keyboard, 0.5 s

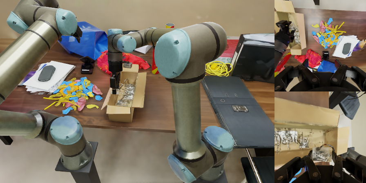R -123 663 756, -4 94 -34, -11 -35 -93, 62. L -330 398 827, 2 88 48, -100 -1 6, 87. Camera 822, 0 66 75, 100 0 0

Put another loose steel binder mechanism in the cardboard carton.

R> a2 f29 s7 x41
